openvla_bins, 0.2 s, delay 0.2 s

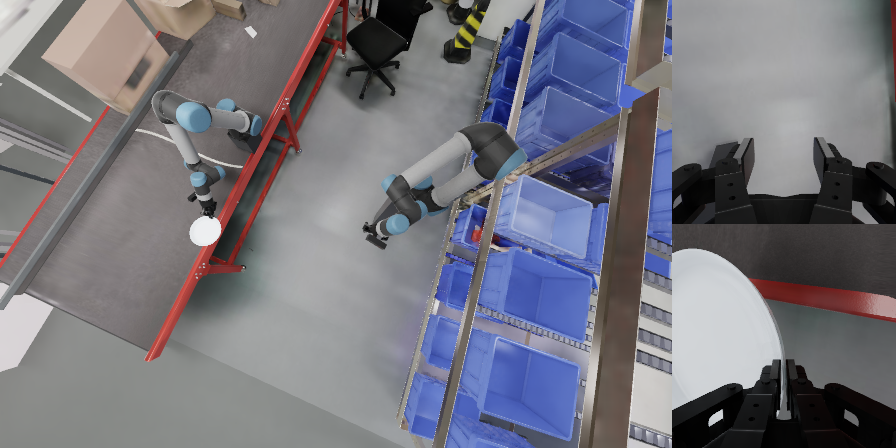R -782 -50 1384, -15 69 71, 24 -67 70, 4. L 172 47 1115, -24 16 96, -85 -52 -12, 45. Camera 1514, 0 -19 -98

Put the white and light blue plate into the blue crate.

176 136 120 127 124 108 0 98 128 138 132 110 103 90
